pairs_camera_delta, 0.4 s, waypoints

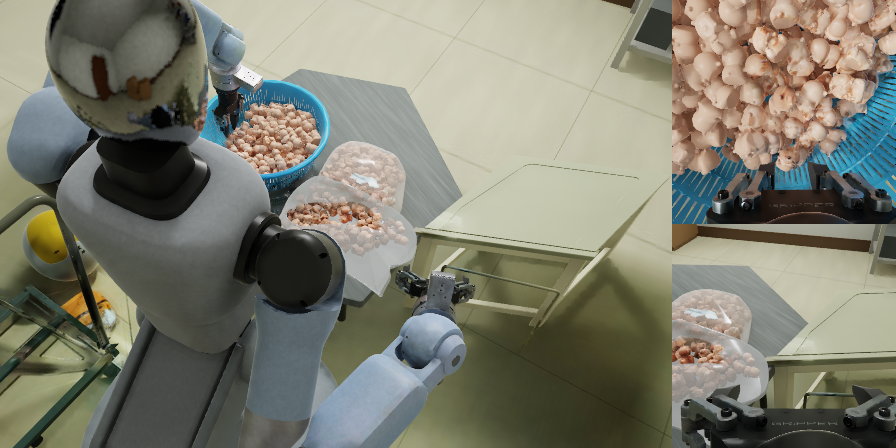R 200 92 1213, 17 -32 93, 98 18 -12, 103. L -282 -248 1612, -11 51 85, -49 72 -49, 32. Camera 1263, 1 -57 -82

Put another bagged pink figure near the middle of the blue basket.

L: position x=-1 y=+10 z=+17 rotation rx=+0.0 ry=+0.1 rz=+0.2 grip=-1
